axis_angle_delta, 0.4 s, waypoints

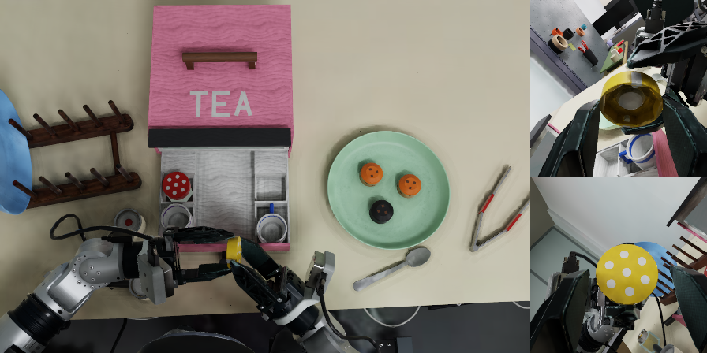R 205 -16 142, 61 69 38, 58 -7 -81, 57. L 208 1 145, 11 -99 -3, -82 -7 -57, 41. Camera 93 -53 930, 27 1 -96, 4 -100 0

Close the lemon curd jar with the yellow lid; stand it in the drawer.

right position: 0.0 0.1 0.2; rotation: 0.31 -0.77 0.55 0.3; gripper: 0.0
left position: 0.1 0.0 -0.1; rotation: 0.36 0.61 0.71 0.4; gripper: 0.0
